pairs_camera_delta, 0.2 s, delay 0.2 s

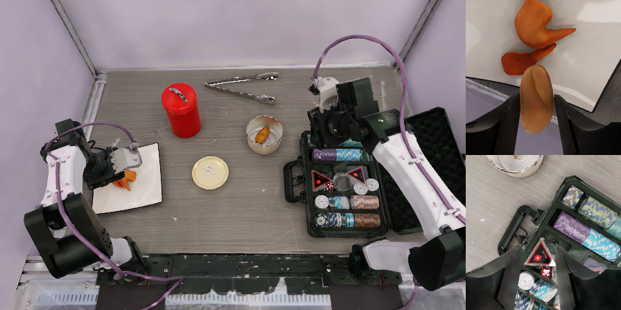R 226 -51 861, -29 -12 95, 88 -42 22, 35. L -371 64 958, 17 23 96, 33 90 -27, 35. Camera 943, -3 -50 -86

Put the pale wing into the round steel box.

R: position x=+0 y=+0 z=+0 rotation rx=-0.1 ry=+0.0 rz=+0.0 grip=+1 | L: position x=+127 y=-53 z=+5 rotation rx=+1.9 ry=-2.0 rz=-8.9 grip=-35
